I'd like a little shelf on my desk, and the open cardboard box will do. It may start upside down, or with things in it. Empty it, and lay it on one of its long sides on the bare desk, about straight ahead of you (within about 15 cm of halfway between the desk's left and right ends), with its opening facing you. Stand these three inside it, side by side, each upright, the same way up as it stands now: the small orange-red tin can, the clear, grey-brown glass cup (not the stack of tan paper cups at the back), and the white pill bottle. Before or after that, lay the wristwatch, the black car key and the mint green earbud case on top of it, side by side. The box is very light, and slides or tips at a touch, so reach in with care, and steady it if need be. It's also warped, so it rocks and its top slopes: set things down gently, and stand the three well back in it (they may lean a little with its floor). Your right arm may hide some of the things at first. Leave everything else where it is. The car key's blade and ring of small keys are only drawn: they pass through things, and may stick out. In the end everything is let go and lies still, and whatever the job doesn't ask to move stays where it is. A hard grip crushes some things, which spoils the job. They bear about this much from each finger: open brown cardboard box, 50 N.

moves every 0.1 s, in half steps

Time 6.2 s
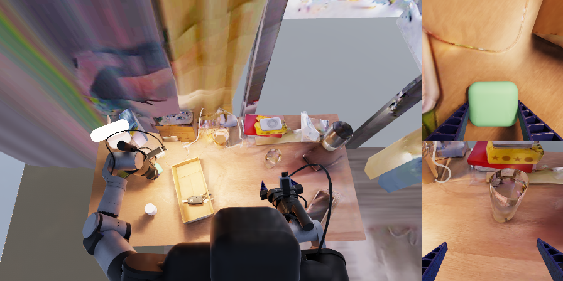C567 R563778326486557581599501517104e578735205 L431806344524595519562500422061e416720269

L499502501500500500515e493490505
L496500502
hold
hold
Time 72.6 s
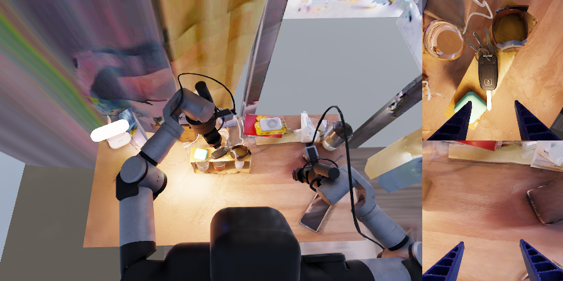C567 R588765333490587549598500520065e630700247 L501748352528596495551481416051e450685303

hold
hold
hold
hold
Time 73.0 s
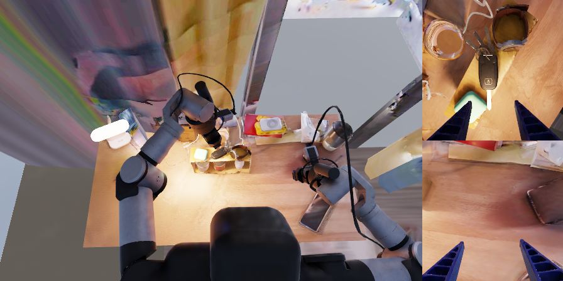C567 R588765333490587549598500520065e630700247 L501748352528596495551481416051e450684303

hold
hold
hold
hold
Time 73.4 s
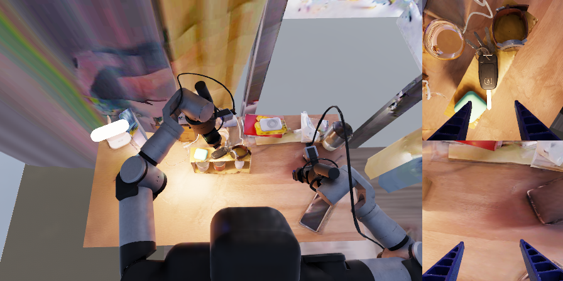C567 R588765333490587549598500520065e630700247 L501748352528596495551481416051e450684303

hold
hold
hold
hold
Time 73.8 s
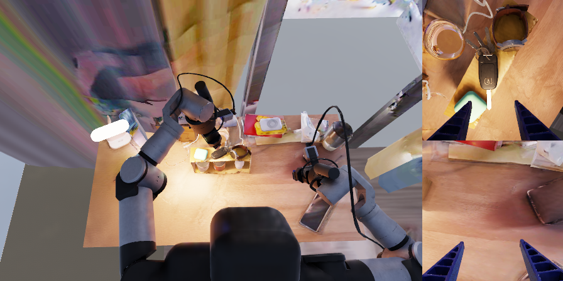C567 R588765333490587549598500520065e630700247 L501748352528596495551481416051e450684303

done
